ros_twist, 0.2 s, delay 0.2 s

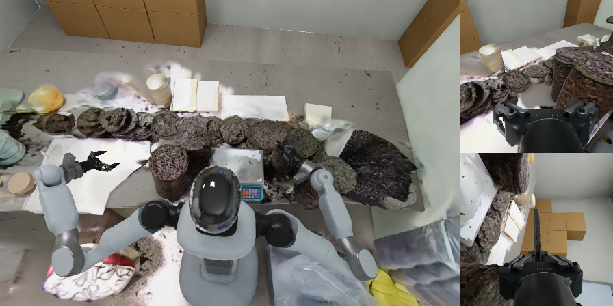R 460 -244 461, 73 63 -24, 18 16 97, 10. L 299 573 426, 68 -42 -60, -51 -86 1, 102. Camera -192 -43 1540, 46 3 -89, 11 -99 2

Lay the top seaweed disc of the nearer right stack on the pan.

right_twist: {linear: {x: -0.079, y: 0.072, z: -0.081}, angular: {x: 0.08, y: -0.10, z: 0.05}}
right_gripper: {position: 0.009}
left_twist: {linear: {x: 0.000, y: 0.000, z: 0.000}, angular: {x: 0.00, y: 0.00, z: 0.00}}
left_gripper: {position: 0.102}
